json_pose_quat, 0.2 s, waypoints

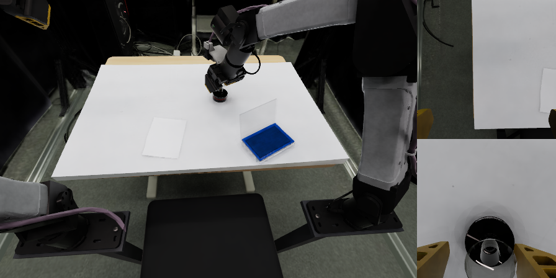R 422 -37 58, 34 22 -91, 52 -85 -1, 53. L 278 357 311, 48 0 -88, -1 -100 -1, 94. Camera -99 47 462, 59 -7 -80, -7 -100 3
{"right": {"position": [0.422, -0.037, 0.058], "rotation": [0.060, -0.942, -0.263, -0.198], "gripper": 0.053}, "left": {"position": [0.278, 0.357, 0.311], "rotation": [0.004, -0.969, 0.006, -0.247], "gripper": 0.094}}

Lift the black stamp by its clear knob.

{"right": {"position": [0.421, -0.039, 0.057], "rotation": [0.058, -0.943, -0.263, -0.197], "gripper": 0.048}}
